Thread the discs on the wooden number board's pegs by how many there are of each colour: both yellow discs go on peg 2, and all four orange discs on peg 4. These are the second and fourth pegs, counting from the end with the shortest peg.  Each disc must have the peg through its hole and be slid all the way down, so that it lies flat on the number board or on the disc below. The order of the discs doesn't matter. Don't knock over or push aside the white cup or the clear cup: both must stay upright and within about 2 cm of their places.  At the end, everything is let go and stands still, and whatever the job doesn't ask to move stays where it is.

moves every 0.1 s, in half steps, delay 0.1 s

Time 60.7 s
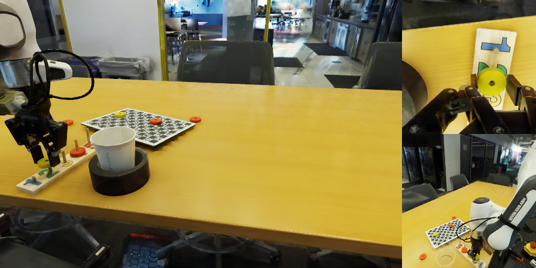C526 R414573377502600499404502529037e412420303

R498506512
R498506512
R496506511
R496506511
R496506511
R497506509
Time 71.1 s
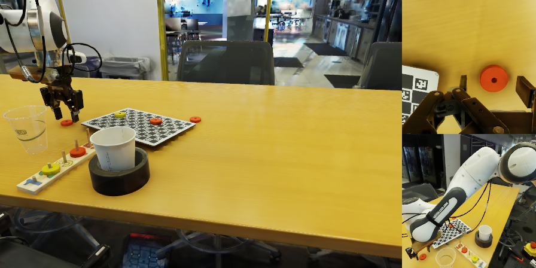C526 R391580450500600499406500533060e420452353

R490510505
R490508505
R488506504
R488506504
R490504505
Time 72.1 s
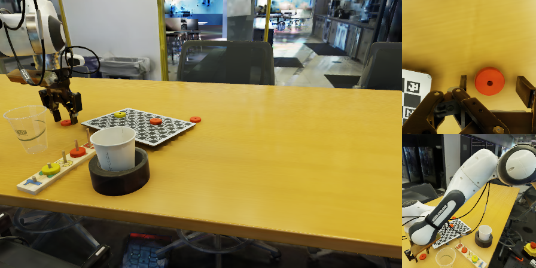C526 R390582451501600500406501533060e418453354

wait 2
R501500498500502500460
R501500498500502500460
R501500498500500500460
R501500498500500500460
R501500498500500500461
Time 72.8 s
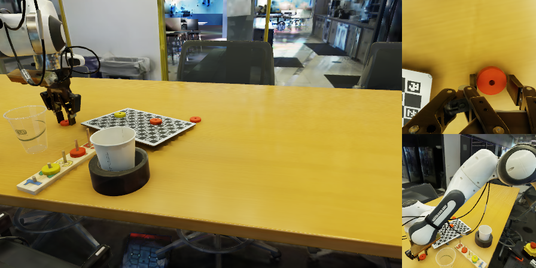C526 R390582451501600500406501533038e418453354

R501500498500500500463
R501500498500500500463
R501500498500500500463
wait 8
R501490498
R501480498
R510462489
R521444482
R544430461
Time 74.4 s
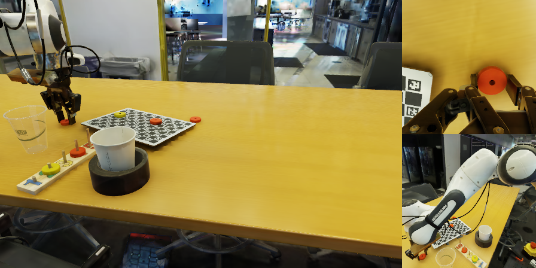C526 R391581451501600501406501534037e419452353

R559422437497498501490
R566424418495496502490
R564428406495494502490
R546442415497494503490
R541448413497494503490
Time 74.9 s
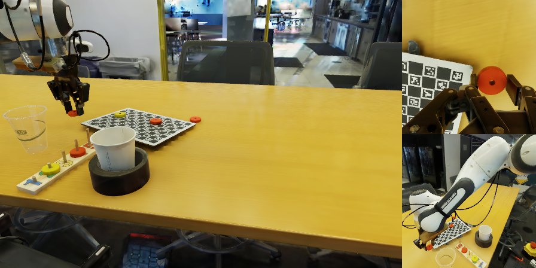C526 R402571445502600501406502534037e422443345

R537450411499494504490
R529456421499494504490
R532456418499494504490
R534454412499494504490
R528460423501496504490
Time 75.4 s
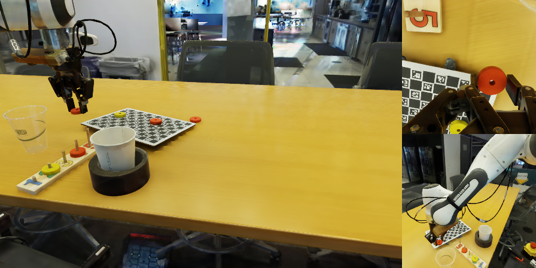C526 R410565433502600500406502534037e423434334

R531460415
R531460409
R523464419501494503490
R523466413501494503490
R524468406502494501490
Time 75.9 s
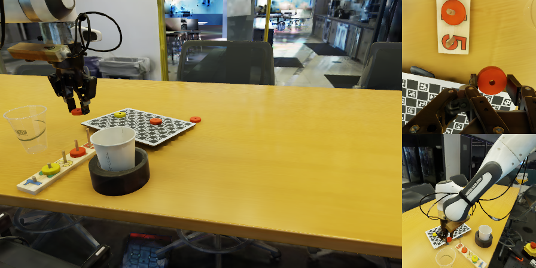C526 R417560419501600499406501533037e422427322

R520472418502494501490
R518482411
R516488410
R513492418
R510506431
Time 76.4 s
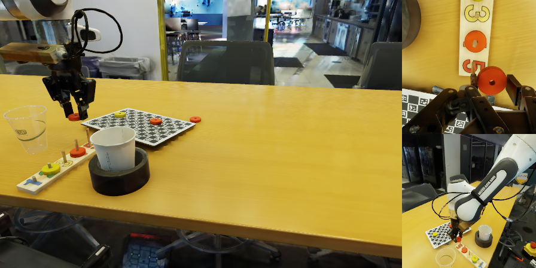C526 R421559406501600499405501533037e419423313

R507514447
R504520461
R501518468501494503490
R502514477501494503490
R502510488
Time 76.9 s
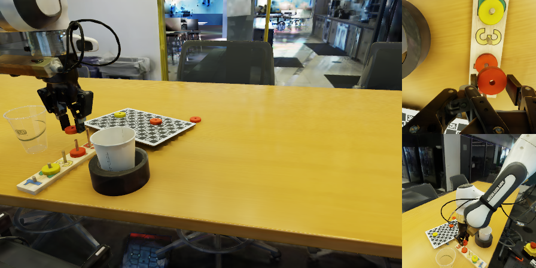C526 R422564398502600499405502532037e417422309

R502510494
R503512499
R502516501
R501512503
R503512503
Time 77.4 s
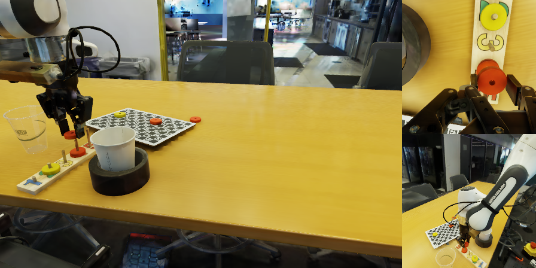C526 R421566396501600500405501532037e417422310

R503510503
R505506504
R505504504
R505502504
R505500504
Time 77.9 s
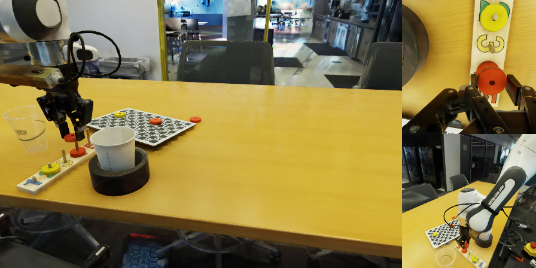C526 R421568396501600500405501531037e418422311

R505500504
R505500504
R503500503
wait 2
R497500503
R497500503
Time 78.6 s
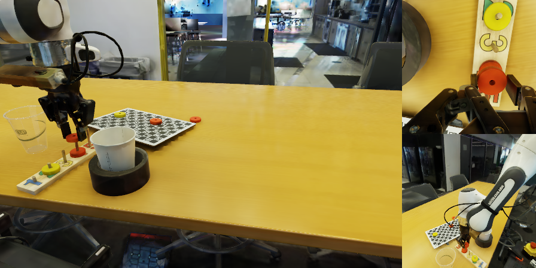C526 R422568396501600500405501530037e418422311

R497500503
R497498503
R497498503
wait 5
R501504498
R503506499
R503508499
R502508501
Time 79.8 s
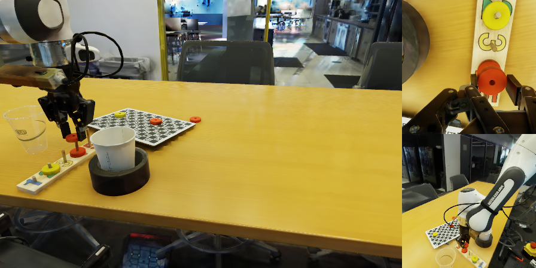C526 R422568396500600500405500530037e419422312

R501508503
R501506504
R502504505
R502504505
R502504505
R502504505
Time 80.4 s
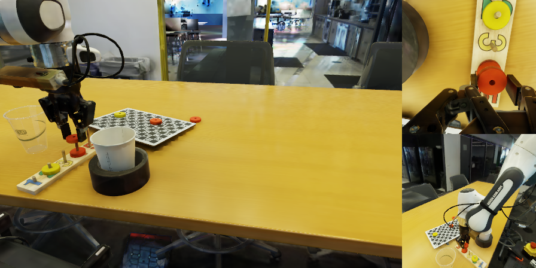C526 R422569397500600500405500530037e419423312

R502504505
R502504505
R502504505
R501504503
R501504503
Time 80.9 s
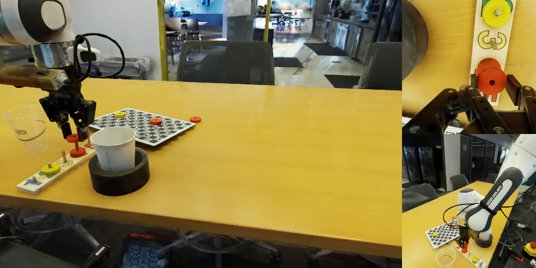C526 R422569397500600500404500529037e419423313

hold
hold
hold
hold
hold
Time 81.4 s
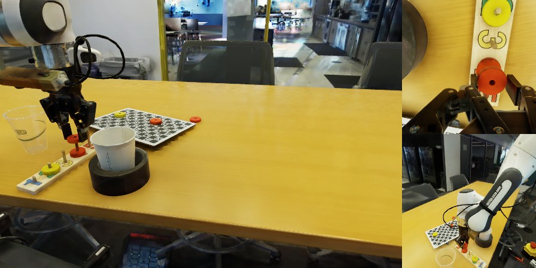C526 R422569398500600500404500529037e420423314

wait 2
R501502498
R499506497
R499512497
R496516499
R496520499
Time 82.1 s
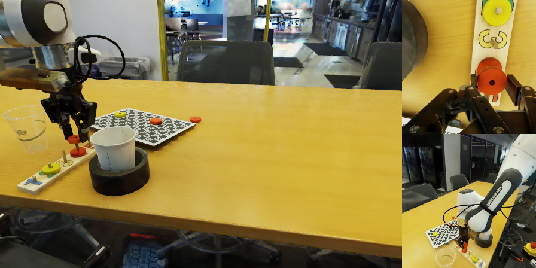C526 R422570398501600500405501530037e420423314

R496522499
R496522499
R496522499
R494522498
R494520500
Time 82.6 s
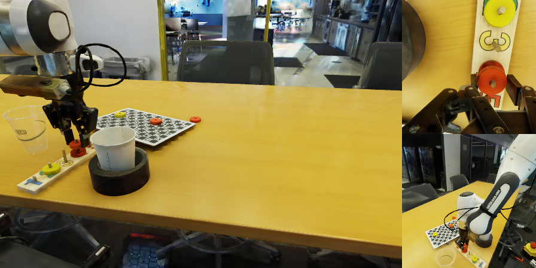C526 R422574398501600500405501530037e422425317

R494516500
R494512500
R496508501
R496504501
R496502501
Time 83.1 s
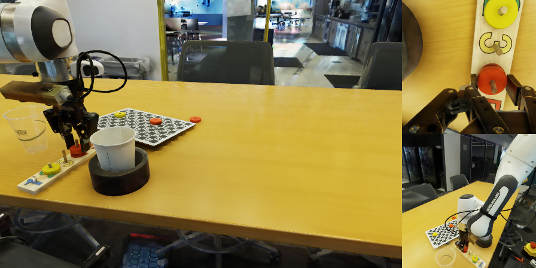C526 R422576397500600500405500530037e423425319

R496500501
R496500501
R496500501
hold
hold
hold
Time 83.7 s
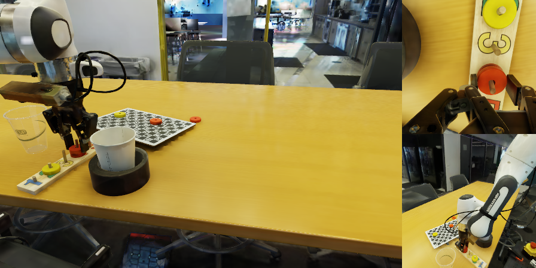C526 R422576398501600500405501530037e423426319

hold
R500500500500500500515
R500500500500500500515
R500492500500500500519
R500484500500500500513
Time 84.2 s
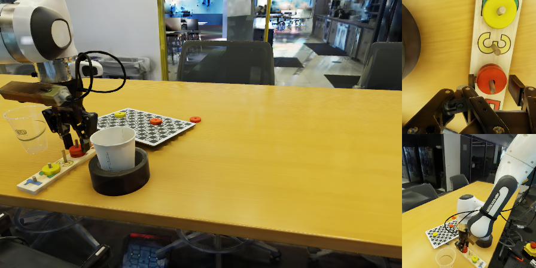C526 R422576398501600500405501530047e422425319

R501456498499500502505
R501430496
R530412507496500501500
R558402517
R579422529
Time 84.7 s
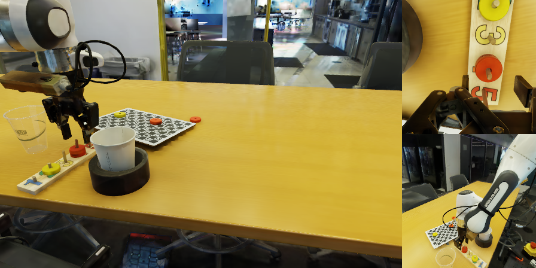C526 R423570400500600501405500532056e421424316

R587448536495498502500
R584474539494498504500
R577492545492498505500
R571504556492496505500
R567512561492496505500
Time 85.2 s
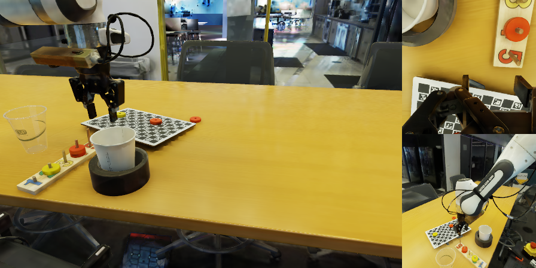C526 R438561408501600500406501534056e423424315

R567516567492496504500
R566518571492496504500
R565518573492494504500
R561520578493494506500
R558522581493494506500
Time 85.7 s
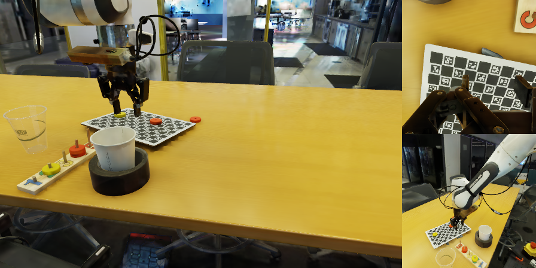C526 R451563422501600499406501534056e432431327

R555524582494496504500
R550526584492496504500
R544528584492496504500
R535526574494496504500
R525530565494496504500
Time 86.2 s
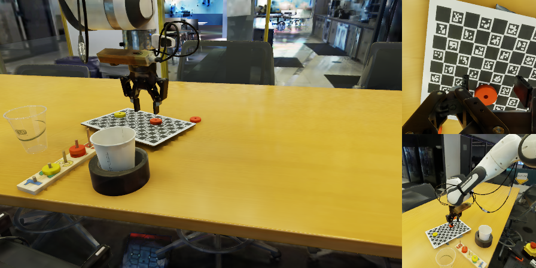C526 R460567435500600498406501535056e438439336

R517532551494496504500
R513530541492494504500
R507522528494494504500
R505520517495494502500
R504516508495496502500
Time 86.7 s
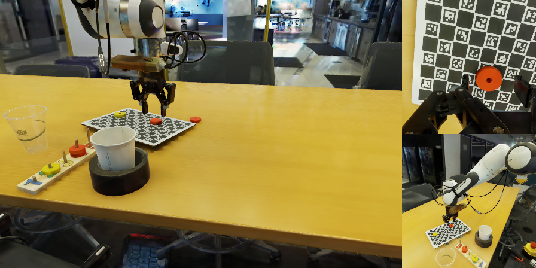C526 R463573443499600496406500535056e441448344

R502516501495496502500
R501514498495496502500
R499514497495496502500
R501514498495496502500
R500508500496496501500
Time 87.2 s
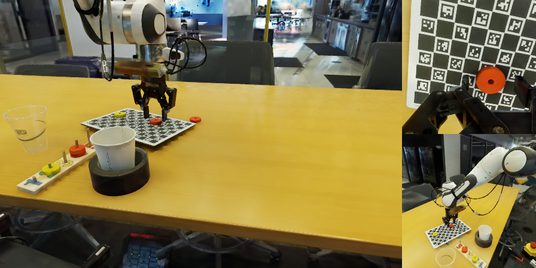C526 R463577444499600495406500535056e442451346

R500506500
hold
hold
hold
hold
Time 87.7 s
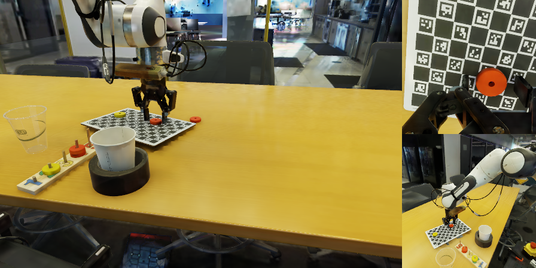C526 R463578444499600495406501535056e442452347

hold
hold
hold
hold
hold
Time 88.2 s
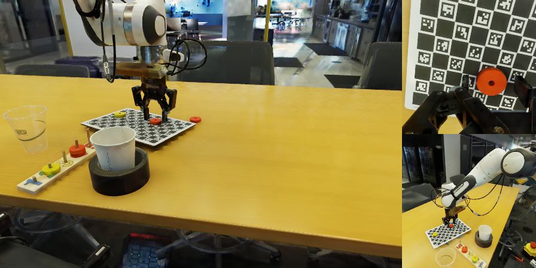C526 R463578444499600493406501534056e442452347

hold
hold
hold
hold
R500500500501500503460
R500500500501500503460
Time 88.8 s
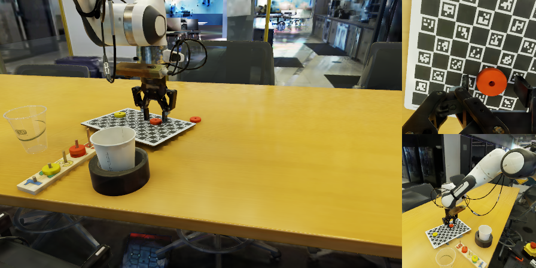C526 R463578444499600493406501534054e442452347

R500500500501500503460
R498500499501500503460
R498500499501500503463
R498500499501500503463
R498500499502502501463
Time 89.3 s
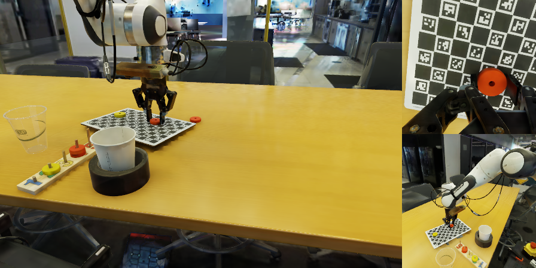C526 R463578444498600493406501533037e442452347

hold
hold
hold
hold
hold
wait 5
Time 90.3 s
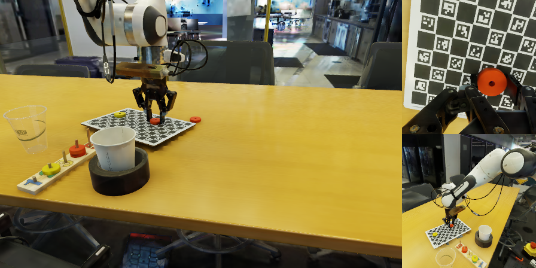C526 R463578444498600494406500533037e442452347

hold
R499490496
R499480496
R490464486
R482448474501498498490
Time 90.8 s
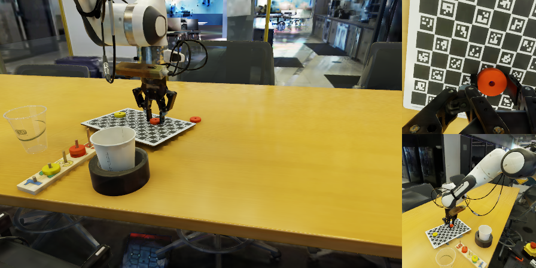C526 R463578444498600494406500534037e442451346

R464440453
R451440435
R454448434
R450454426501498498490
R450458422
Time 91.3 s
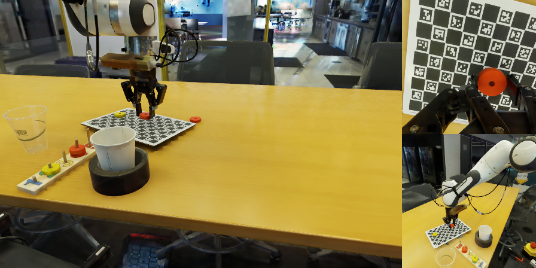C526 R456570438498600495406500533037e439443340

R455464430
R454464428503500497490
R451462425
R456466433
R452464427
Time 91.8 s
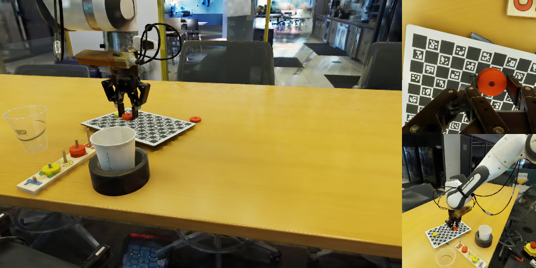C526 R446567426498600495405500532037e433434332

R450464426503500497490
R455468437
R452468433505498498490
R449470430
R456472439
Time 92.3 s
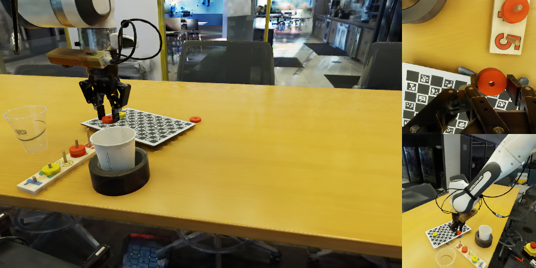C526 R436564414498600496405499532037e427428322

R451474435
R451476437504498495490
R452480444506498496490
R457488450506498496490
R466494460
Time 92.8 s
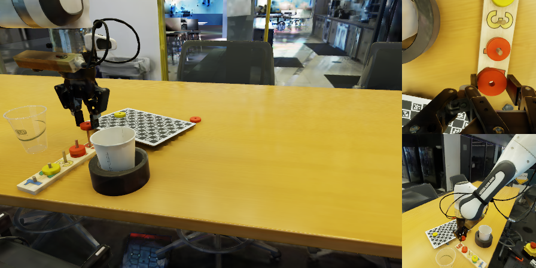C526 R427563402499600497405500531037e421423314

R473498469
R478498479
R481496489
R485498499
R490498505
